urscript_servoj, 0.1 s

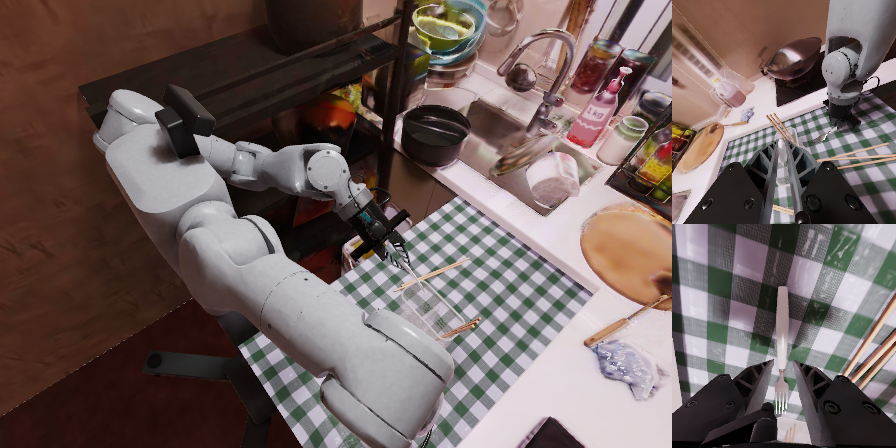R joints -112 19 39 -107 -93 -5 -3, 168 -466 33, 17 5 -98, -27 96 0, 23. L joints 46 -94 -28 -104 8 54 -43, 292 -306 321, 18 -82 -54, -90 9 -42, 8. Camera -65 -520 966, 39 48 -79, 78 -63 0
servoj([-1.9508, 0.3403, 0.6840, -1.8654, -1.6279, -0.0872, -0.0536]) # right
rq_move(184) # right
servoj([0.8028, -1.6326, -0.4809, -1.8175, 0.1464, 0.9395, -0.7508]) # left
rq_move(232) # left

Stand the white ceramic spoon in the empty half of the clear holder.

rq_move(181) # right
servoj([0.8027, -1.6882, -0.5513, -1.6565, 0.0811, 0.9427, -0.7887]) # left
rq_move(255) # left
